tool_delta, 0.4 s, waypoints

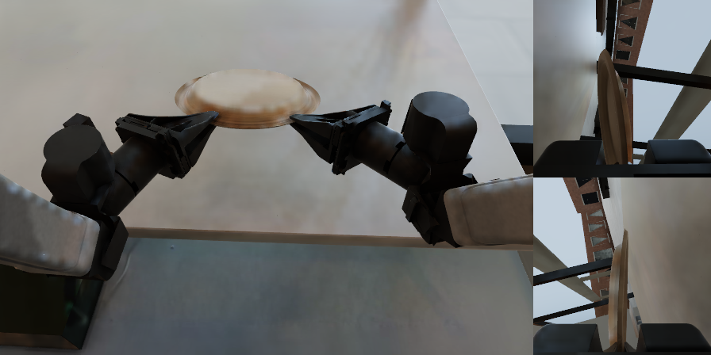R 49 373 399, -64 15 76, -6 97 -24, 5. L -72 370 397, 49 -1 87, -13 -99 6, 8. Camera 533, 1 78 62, 100 -1 0

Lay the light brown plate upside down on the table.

R502498503500501500495 L498502500500499500492
